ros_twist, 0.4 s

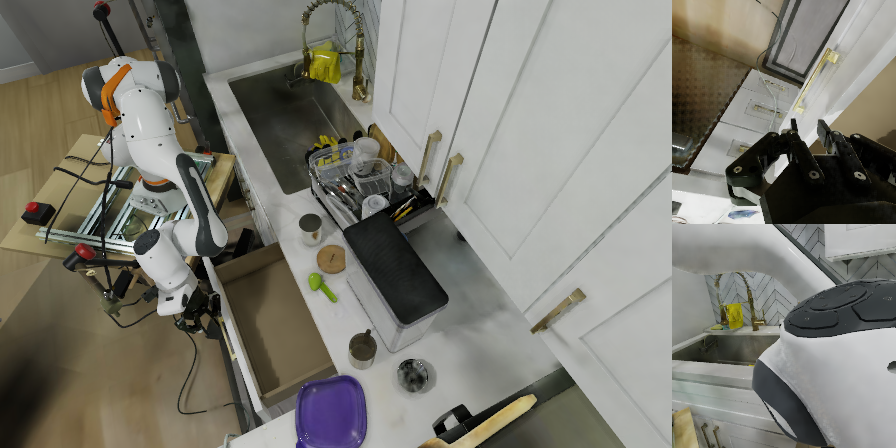R 368 -505 -22, 28 -22 -93, 54 84 -4, 30. Camera 796 -838 1092, -10 55 -83, 98 18 -1

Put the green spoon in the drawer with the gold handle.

twist: {linear: {x: 0.103, y: 0.070, z: 0.046}, angular: {x: 0.04, y: 0.12, z: 0.37}}
gripper: {position: 0.044}
